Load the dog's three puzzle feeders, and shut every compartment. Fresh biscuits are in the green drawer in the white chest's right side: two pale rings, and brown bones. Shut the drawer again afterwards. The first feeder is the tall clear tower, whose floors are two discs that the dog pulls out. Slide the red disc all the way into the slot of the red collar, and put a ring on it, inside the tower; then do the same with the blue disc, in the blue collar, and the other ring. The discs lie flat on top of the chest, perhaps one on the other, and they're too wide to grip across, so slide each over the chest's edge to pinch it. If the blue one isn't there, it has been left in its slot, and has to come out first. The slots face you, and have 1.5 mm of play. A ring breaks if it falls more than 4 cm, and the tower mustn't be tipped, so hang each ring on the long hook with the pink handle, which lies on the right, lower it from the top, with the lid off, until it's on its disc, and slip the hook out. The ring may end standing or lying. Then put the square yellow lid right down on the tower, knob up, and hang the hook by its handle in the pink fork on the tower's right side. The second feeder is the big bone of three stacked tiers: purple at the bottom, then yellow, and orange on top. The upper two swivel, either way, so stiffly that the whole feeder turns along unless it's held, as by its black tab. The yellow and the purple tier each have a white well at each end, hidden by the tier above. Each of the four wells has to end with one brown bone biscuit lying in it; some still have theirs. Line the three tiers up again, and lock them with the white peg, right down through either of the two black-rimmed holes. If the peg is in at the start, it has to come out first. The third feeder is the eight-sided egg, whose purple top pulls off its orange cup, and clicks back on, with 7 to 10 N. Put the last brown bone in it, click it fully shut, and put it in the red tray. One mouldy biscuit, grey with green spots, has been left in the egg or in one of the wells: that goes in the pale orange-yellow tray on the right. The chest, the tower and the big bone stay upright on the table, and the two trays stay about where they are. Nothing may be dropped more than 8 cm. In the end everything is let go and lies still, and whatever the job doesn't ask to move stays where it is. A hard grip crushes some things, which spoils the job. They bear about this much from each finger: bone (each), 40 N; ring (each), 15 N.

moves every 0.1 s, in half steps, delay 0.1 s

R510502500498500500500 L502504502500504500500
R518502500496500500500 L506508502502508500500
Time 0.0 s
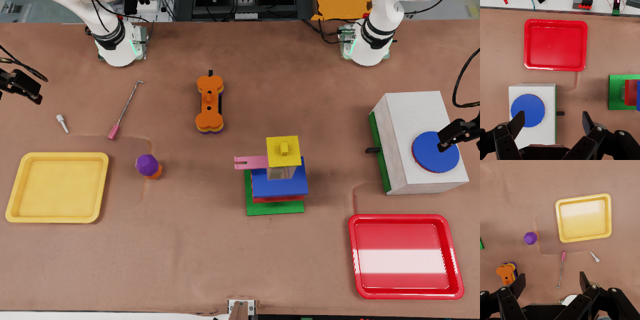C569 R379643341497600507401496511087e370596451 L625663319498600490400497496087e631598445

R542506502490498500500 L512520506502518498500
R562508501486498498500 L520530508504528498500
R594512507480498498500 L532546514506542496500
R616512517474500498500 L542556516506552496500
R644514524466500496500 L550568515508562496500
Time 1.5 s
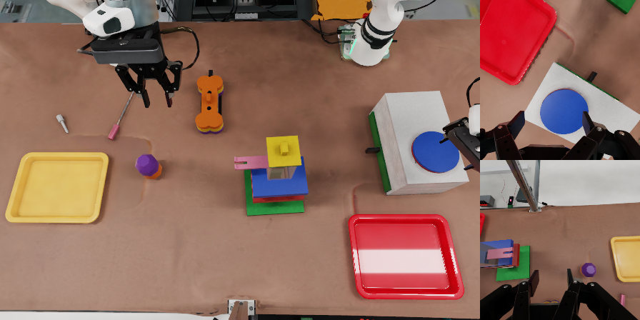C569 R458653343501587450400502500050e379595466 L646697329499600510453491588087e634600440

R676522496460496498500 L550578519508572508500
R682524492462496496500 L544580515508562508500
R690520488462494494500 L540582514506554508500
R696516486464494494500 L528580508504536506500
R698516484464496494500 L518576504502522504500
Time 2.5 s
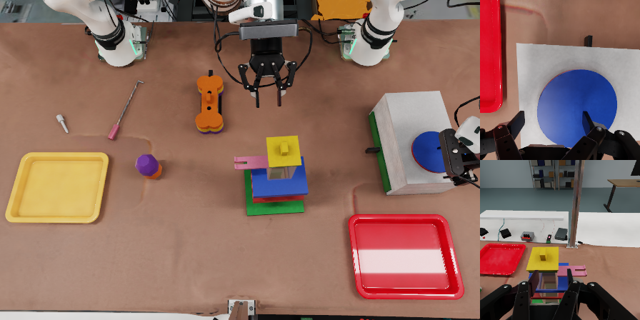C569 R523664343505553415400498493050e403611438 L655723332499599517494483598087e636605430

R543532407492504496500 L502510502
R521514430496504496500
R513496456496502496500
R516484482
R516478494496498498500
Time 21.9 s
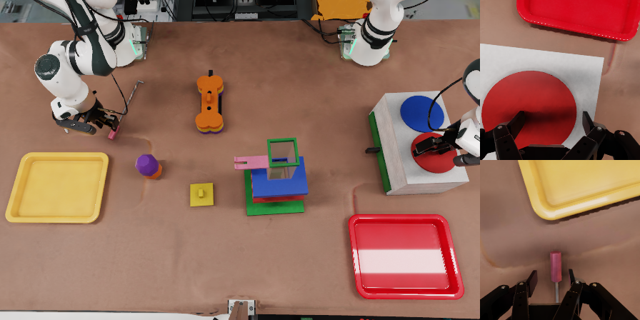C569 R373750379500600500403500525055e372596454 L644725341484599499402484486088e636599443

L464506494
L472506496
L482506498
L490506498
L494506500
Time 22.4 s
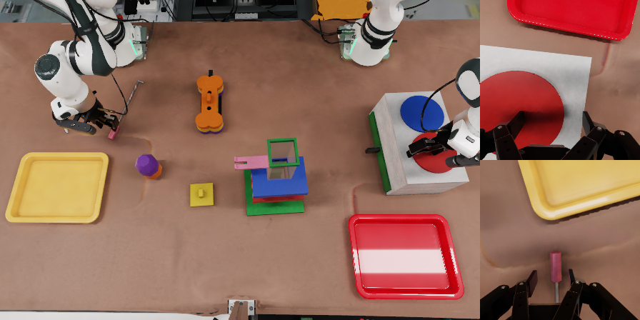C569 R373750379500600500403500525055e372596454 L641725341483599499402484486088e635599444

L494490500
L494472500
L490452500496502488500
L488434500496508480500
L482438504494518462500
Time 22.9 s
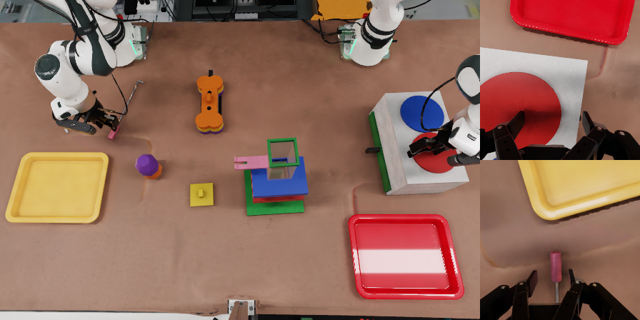C569 R373750379500600500403500525055e372596454 L640720339487599496402486486088e634598447

L476446506493524450500
L472460508493528442500
L470472506493530438500
L472478504493530434500
L476482502495528434500
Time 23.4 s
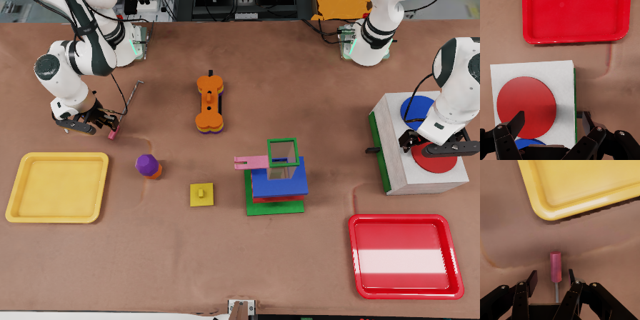C569 R373750379500600500403500525055e372596454 L633712340525596489403526505088e630596453

L476482502497528432500
L474482502497526430500
L470488502495524430460
L462498500493522430460
L454514505489520430460
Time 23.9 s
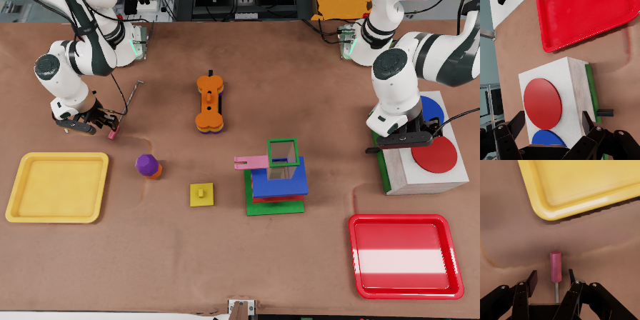C569 R373750379500600500403500525055e372596454 L627708343558579480423561517070e625597452

L446526509487518430465
L438538515483516430481
L432544519479516430488
L432550515477516430500
L434554511477516430500
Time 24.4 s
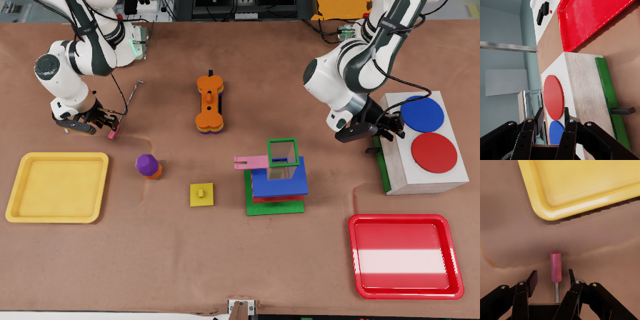C569 R373750379500600500403500525055e372596454 L617712353585539465463592513035e614604439

L456562493477512436500
L474572476477510440500
L494574464479508450500
L508570458482504458500
L506552462488502472500
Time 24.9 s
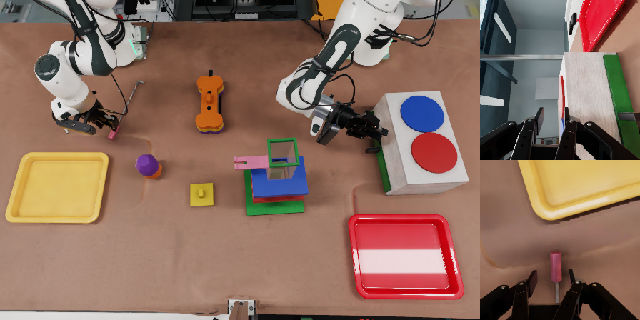C569 R373750379500600500403500525055e372596454 L614721354590506457495600503035e602616424

L498530466492502484500
L488512470494502492500
L484500474496504496500
L484496478496504498500
L488500480498504496500
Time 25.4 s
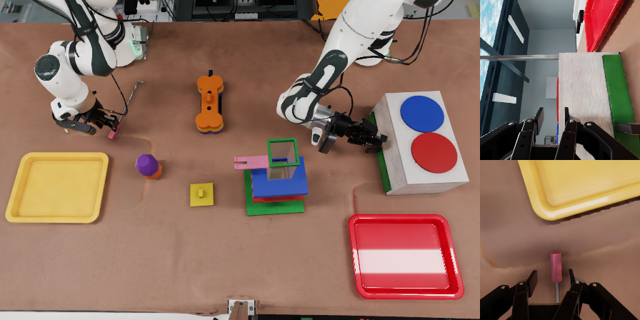C569 R373751378500600500403500525055e371596454 L615724352590500457500600500035e598623418

L492502484
L496506490
L498508494
L498510498
L500506498
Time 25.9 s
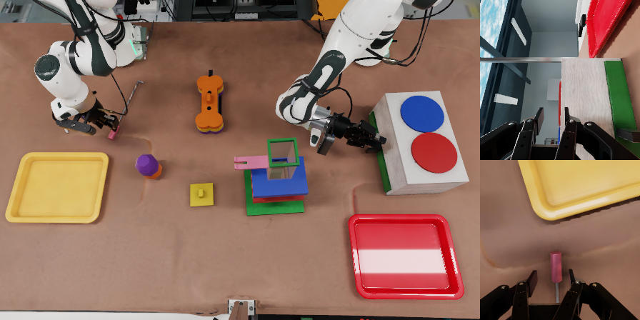C569 R373751378500600500403500525055e371596454 L614724350590498456502600499035e597624417

hold
hold
hold
hold
hold
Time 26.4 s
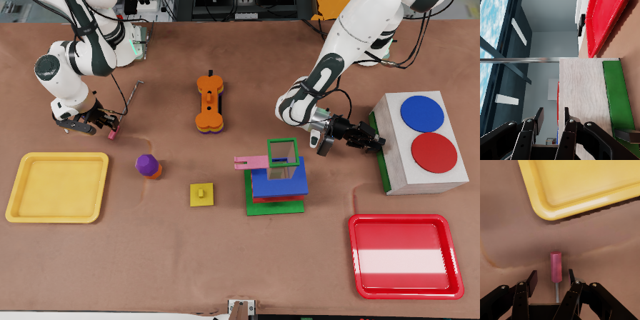C569 R373751378500600500403500525055e371596454 L614725350590498456502600500035e597625417

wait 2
L500490502500500508500
L500484502500500514500
L500468502502500526500
L502454504502500540500
L512440510507500556500
L526428518509496566500
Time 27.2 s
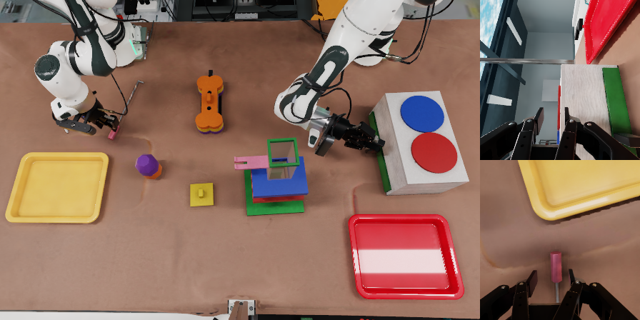C569 R373751378500600500403500525055e371596454 L611721347589509455490599500035e602618423

L548432523509494576500
L566440525509492580500
L584460527507490580500
L596478527507490580500
L602494527509486578500
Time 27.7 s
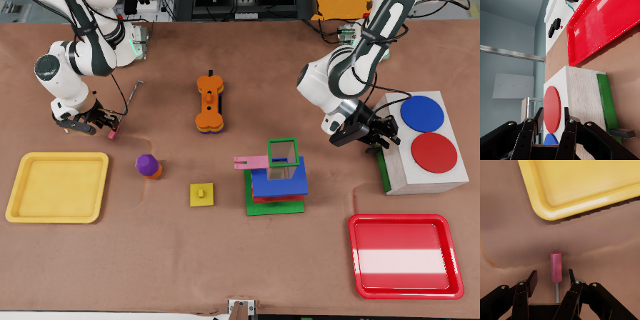C569 R373751378500600500403500525055e371596454 L620712344576551460446584505035e619600444

L602502525511484578500
L596504521511482578500
L590504517511480578500
L584502513511478576540
L582500509511476574540
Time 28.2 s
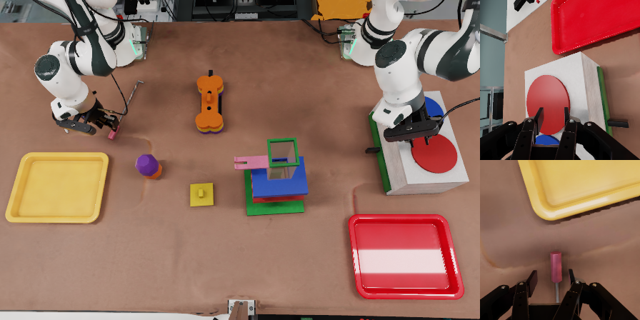C569 R373751378500600500403500525055e371596454 L642713346542587476410544504042e631595460

L580498503513476572540
L578496497513474570539
L576494489515474568525
L576494483517474564512
L566512479519478556500
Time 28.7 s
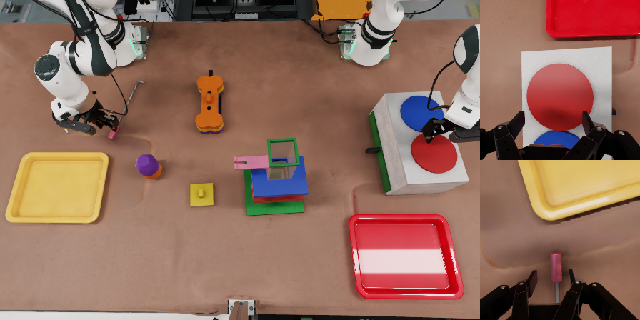C569 R373751378500600500403500525055e371596454 L657712348505599489400505494087e636595460

L558528473521480548500
L536552472516484532500
L520566472512488520500
L506568476506490510500
L498562482504492508500
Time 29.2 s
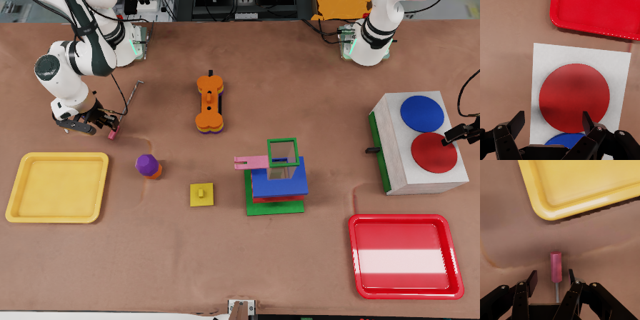C569 R373751378500600500403500525055e371596454 L664721347487599499402486488087e638597448

L500546482500492506500
L500534484496494504500
L500518482496494504500
L498510484496494504500
L498504486496492504500
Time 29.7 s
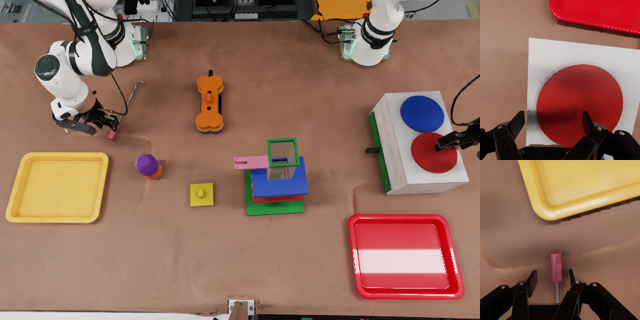C569 R373751378500600500403500525055e371596454 L665726346486599500402487488087e638599443

L498504486496492504500
L498504486496492504500
L496504486496492504500
L498504490498494504500
L500504494
L504504496
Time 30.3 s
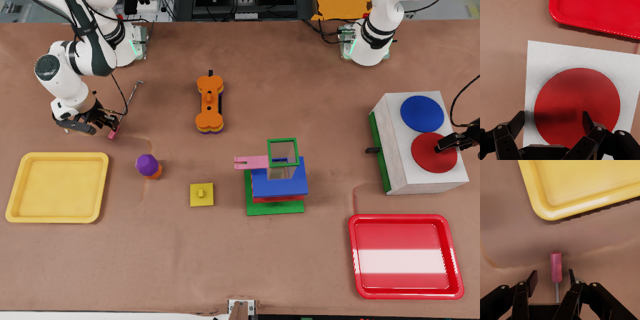C569 R373751378500600500403500525055e371596454 L664726345485599498402484485087e638599443

L504500496
L502500496
hold
hold
hold
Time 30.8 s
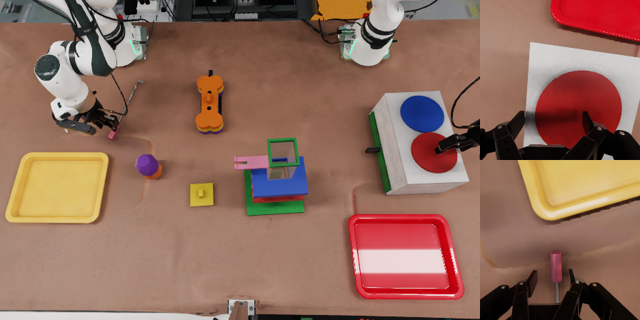C569 R373751378500600500403500525055e371596454 L664726344484599498402484485087e638599442

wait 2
L492500502
L486500500
L480500498
L476500498
L474500498
L472500498
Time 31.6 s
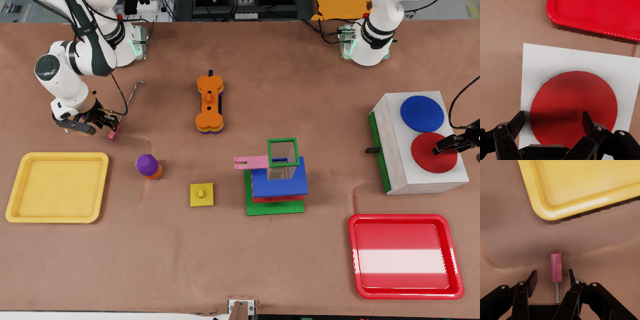C569 R373751378500600500403500525055e371596454 L661727343484599498402484486087e637600442

L468500498
L464500498
L462500498
L460500498
L460500500
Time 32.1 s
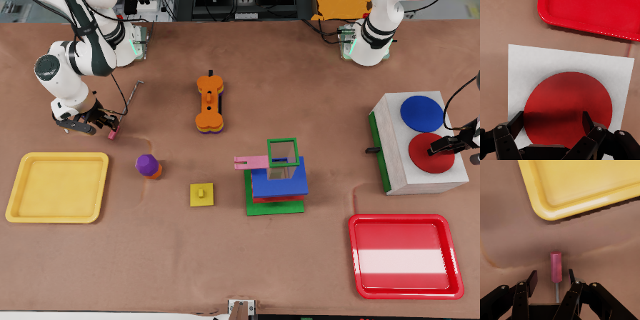C569 R373751378500600500403500525055e371596454 L656727342484599499402484487087e637600442

L460500500
L460500500
L460500502
L458500502
L460500502
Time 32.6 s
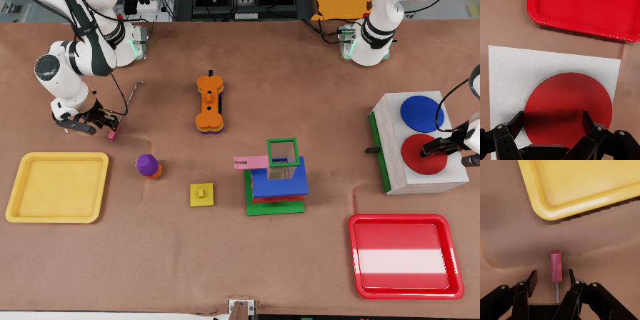C569 R373751378500600500403500525055e371596454 L651727341484599499402484487088e636600441

L460500504
L460500504
L460500504
L460500506
L460500506
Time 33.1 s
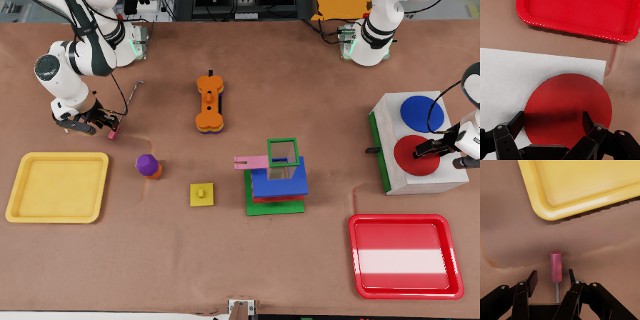C569 R373751378500600500403500525055e371596454 L645726340483599499402483487088e634600441

L460500506
L470500508
L480500510
L488500510
L492500512
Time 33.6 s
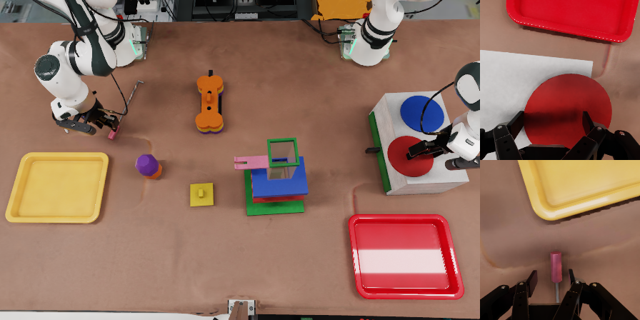C569 R373751378500600500403500525055e371596454 L641727339484599499402484486088e634599442

L492484512
L496464512
L494442512496504488500
L494422512494510480500
L486422514492518464500
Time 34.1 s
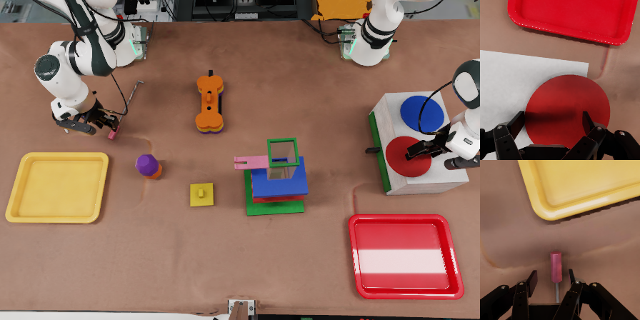C569 R373751378500600500403500525055e371596454 L639723338488599497402487486088e633599444

L478430516491524452500
L472446518491528444500
L470458514491530438500
L474468512493530436500
L478470510495528434500
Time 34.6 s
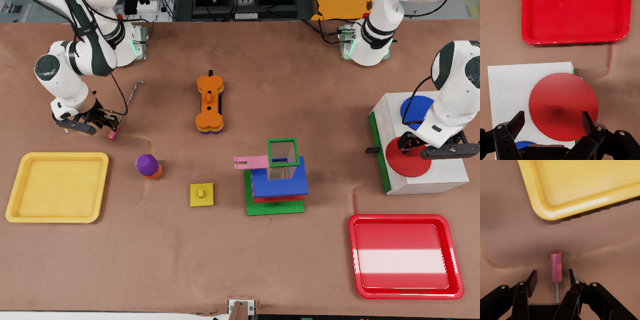C569 R373751378500600500403500525055e371596454 L632714339525596489403526505088e630596451

L482472510497526432500
L482470508497526430500
L478478510495524428460
L474486508493522428460
L466500512489518426460
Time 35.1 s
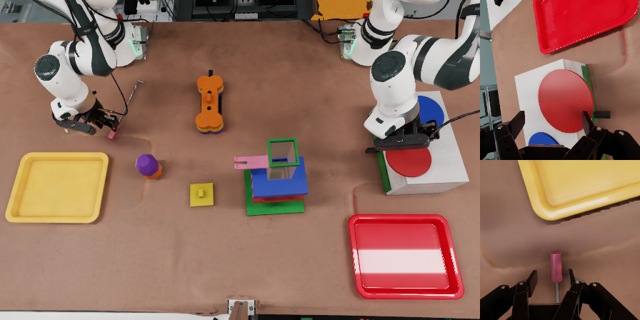C569 R373751378500600500403500525055e371596454 L626710342557580480422560517070e625597450

L460510516487516426465
L452520521481514426481
L444526523477514426488
L446532521475514426500
L448534515473514428500
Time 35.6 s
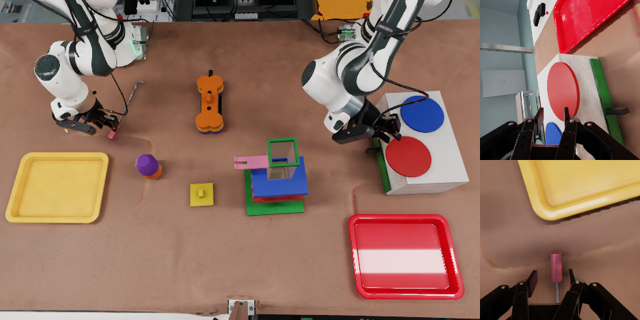C569 R373751378500600500403500525055e371596454 L615715352584540465462591514035e611604439

L468540494473512432500
L486546478473510436500
L504548464477506446500
L516546458479504454500
L514526460484502470500
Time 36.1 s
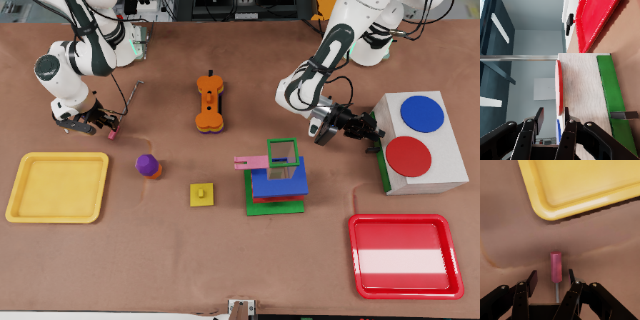C569 R373751378500600500403500525055e371596454 L614725354590506457495600504035e596617426

L506506464488500482500
L498488470492502490500
L492476474494502494500
L492474478494502494500
L494476480496502494500
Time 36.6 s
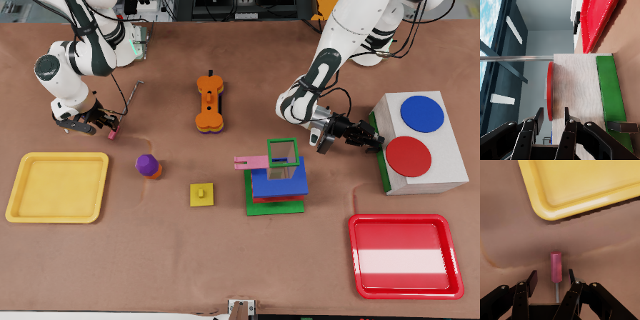C569 R373751378500600500403500525055e371596454 L614726351590500457500600500035e592624421

L496482484498502496500
L500490490
L502496494
hold
hold
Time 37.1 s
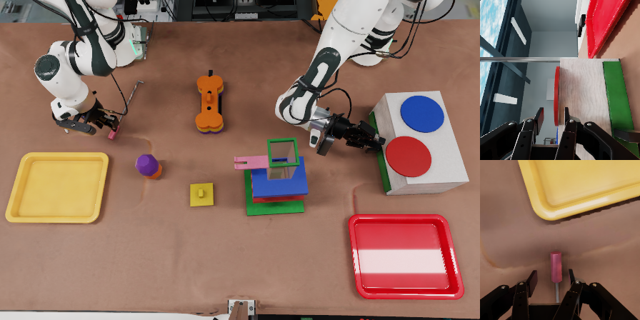C569 R373751378500600500403500525055e371596454 L614724350590499456501600499035e592624421

hold
hold
hold
L504502496
L508504490
L522504484
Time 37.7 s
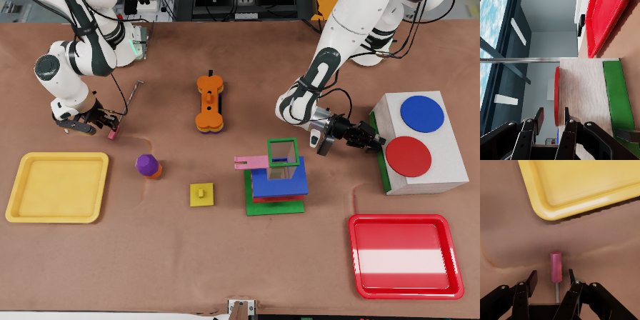C569 R373751378500600500403500525055e371596454 L614724349590498456502600500035e592624421

L536506480
L542508478
L546512479
L540514486
L534514492
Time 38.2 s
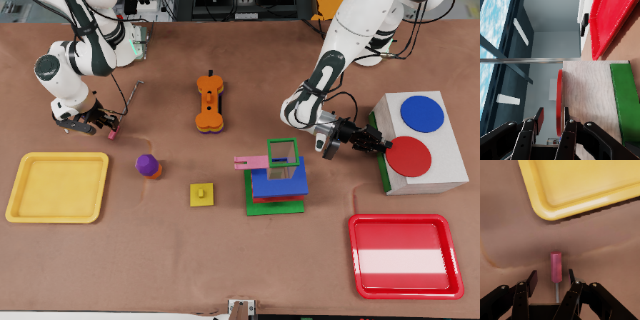C569 R373751378500600500403500525055e371596454 L620723345590496457503600498035e593624420

L524514498
L516514502
L512514502
L510512504
L510510504
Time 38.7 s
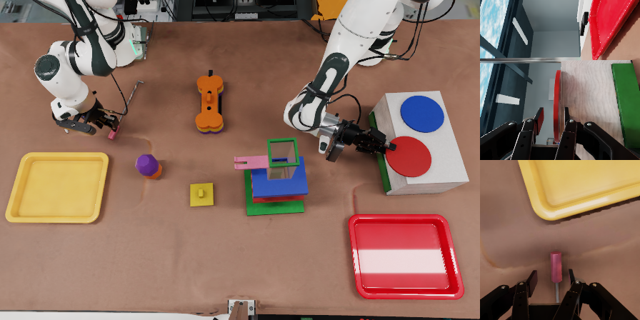C569 R373751378500600500403500525055e371596454 L621724344590497456503600499035e594624420

L508504504
L504500502498500502465
L500496502498500502465
L498496502498500502466
L498496502498502502483
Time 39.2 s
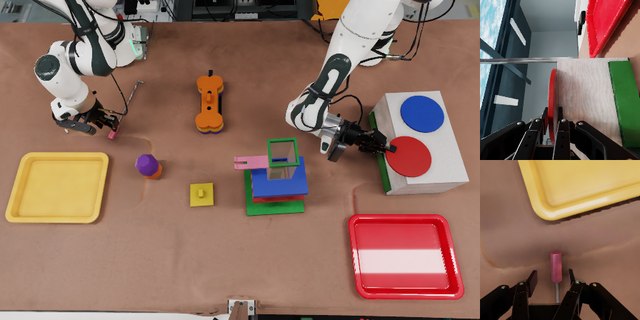C569 R373751378500600500403500525055e371596454 L622725344590498456502600500008e595624419

L500498502498500500493
L500498502498500500493
L502498500498500500493
hold
hold
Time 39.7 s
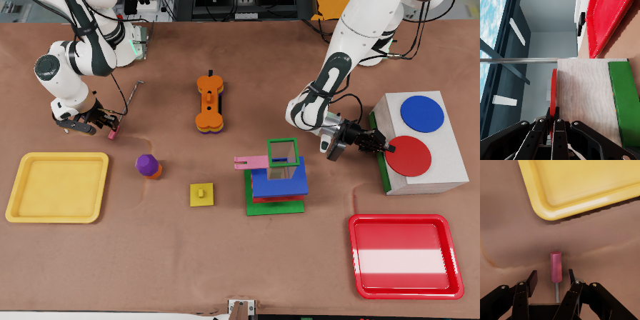C569 R373751378500600500403500525055e371596454 L622725345590499456501600500008e595623420

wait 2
L496482502
L492464504
L460456518
L430452535
L389462559504502498493
L357476582506502498493
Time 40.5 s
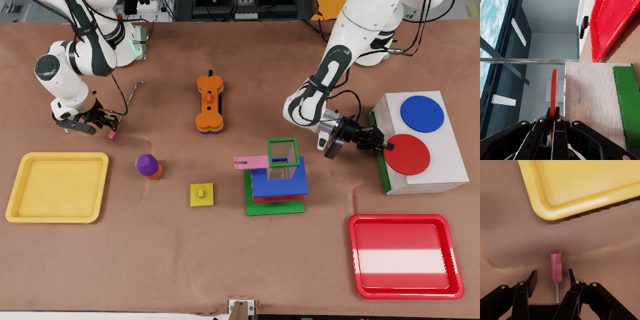C569 R373751379500600500403500525055e371596454 L613719348589500454499600498008e594620424

L337492598514514506493
L327506604520526512493
L333514606524540516493
L345516610526550518493
L355518610522558516493
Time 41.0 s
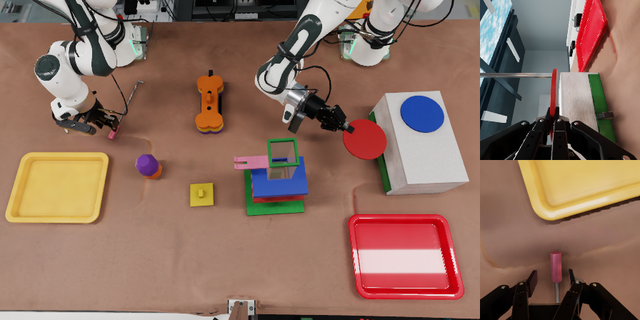C569 R373751379500600500403500525055e371596454 L580722366574513434490599508008e590616435

L359516608518564512493
L355516590508568506493
L347520576500572502493
L341528548490570498493
L336536526484568496493
